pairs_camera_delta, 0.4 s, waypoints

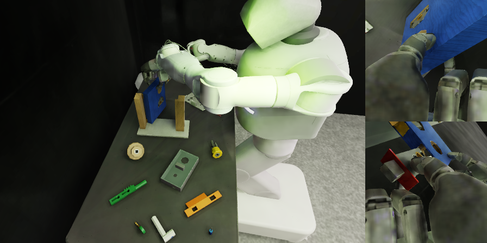R -71 -258 1160, -38 92 1, 86 36 -36, 17, tips -48 -79 196, -46 -104 196, -29 -73 101, -9 -76 96, 11 -84 87. L -141 -171 1036, -14 77 62, -91 -36 23, 26, tips -44 79 195, -45 115 195, -23 80 98, -2 81 92, 15 86 84. Camera 826, 0 -70 -72

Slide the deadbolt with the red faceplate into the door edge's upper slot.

R: position x=-3 y=+5 z=-4 rotation rx=+0.0 ry=+0.1 rz=+0.1 grip=-17 thumb thumb_x=+0 thumb_y=+0 thumb_z=+0 index index_x=+0 index_y=+0 index_z=+0 | L: position x=+0 y=+0 z=+0 rotation rx=+0.0 ry=-0.1 rz=+0.0 grip=-26 thumb thumb_x=+0 thumb_y=+0 thumb_z=+0 index index_x=+0 index_y=+0 index_z=+0 middle middle_x=+0 middle_y=+0 middle_z=+0
